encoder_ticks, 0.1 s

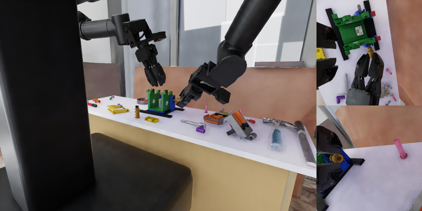R joints -26 -49 86 -79 -161 12 17, 326 -110 61, 49 70 -53, -70 -5 -71, 19. L joints -20 31 -70 -116 94 28 68, 226 -49 149, 25 -28 -93, -27 -94 21, 20. Camera -368 -459 231, 80 55 -25, 57 -82 0
1748,1487,3030,1149,211,2189,2239,19,1816,2398,1248,726,3122,2368,2827,20

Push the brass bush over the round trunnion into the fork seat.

1751,1490,3030,1145,212,2184,2243,0,1816,2398,1248,726,3122,2368,2827,21
